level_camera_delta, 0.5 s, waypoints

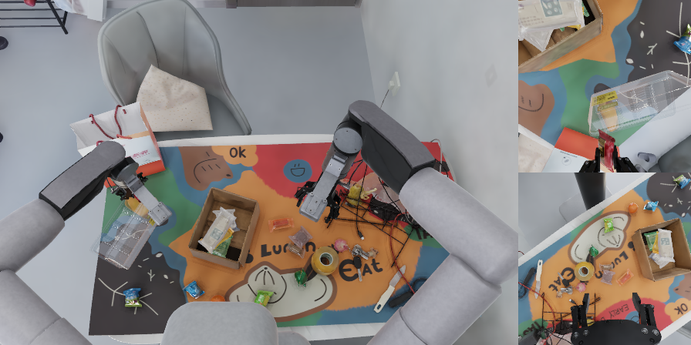R 141 934 330, -18 94 -29, -85 0 53, 70. L -337 1073 432, -11 98 14, -70 2 -71, 18. Camera 1237, 1 91 42, 100 -1 0

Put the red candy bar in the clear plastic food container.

R500500500500500500501 L420508485498463501493
